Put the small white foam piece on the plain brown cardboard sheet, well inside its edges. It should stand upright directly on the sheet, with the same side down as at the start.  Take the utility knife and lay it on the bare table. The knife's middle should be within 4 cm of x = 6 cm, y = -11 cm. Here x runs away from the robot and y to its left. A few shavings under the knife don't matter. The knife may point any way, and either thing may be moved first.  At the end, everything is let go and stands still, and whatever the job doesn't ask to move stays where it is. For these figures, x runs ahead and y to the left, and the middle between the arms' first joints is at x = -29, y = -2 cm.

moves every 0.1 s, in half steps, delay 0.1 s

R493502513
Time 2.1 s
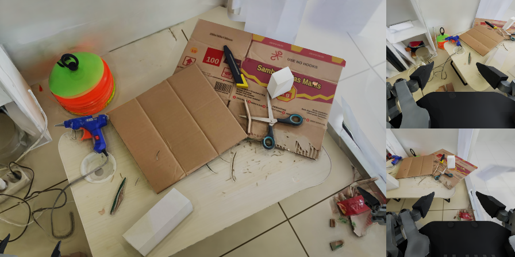C568 R589705310465560572590501543092e603669169 L427704281505561579600503491093e448647134

R486506527
R472512554e555520546
R464516571e567530565
R452522583498496498500
R447522592
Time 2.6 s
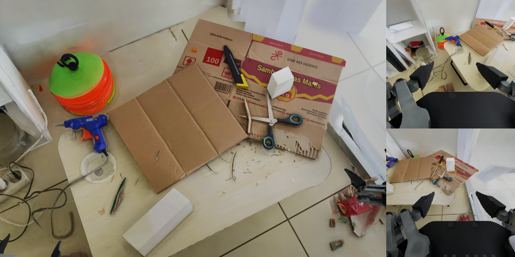C568 R584708322466560572590500543092e612673179 L427704281505561579600503491093e448647134

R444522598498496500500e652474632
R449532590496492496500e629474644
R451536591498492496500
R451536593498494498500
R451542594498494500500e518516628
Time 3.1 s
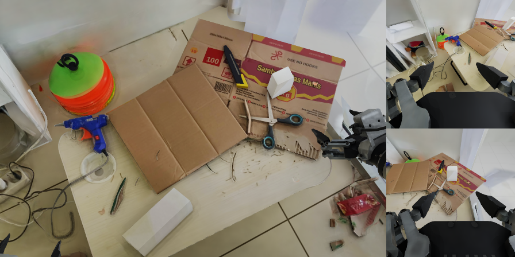C568 R571713346464561571589500546092e634674210 L427704281505561579600503491093e448647134

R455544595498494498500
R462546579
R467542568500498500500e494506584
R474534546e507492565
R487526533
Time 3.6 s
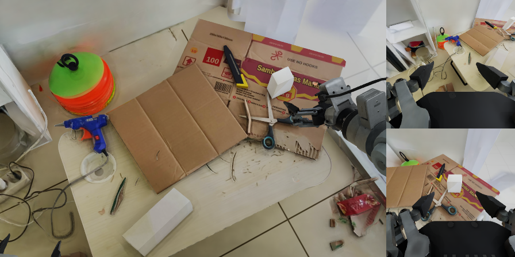C568 R561722366461561569587501549092e634678234 L427704281505561579600503491093e448647134

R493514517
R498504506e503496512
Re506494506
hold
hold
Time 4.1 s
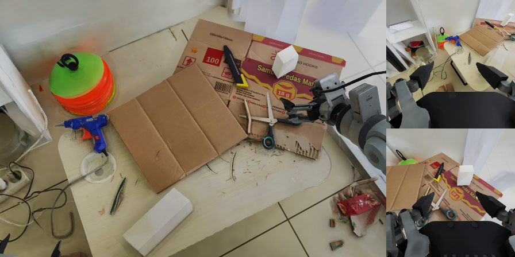C568 R560725369461561569587500549092e635677239 L427704281505561579600503491093e448647134

hold
R502502520500498500500
R509506541
R517512565500496498500e507480563
R516518575500494498500e506474575
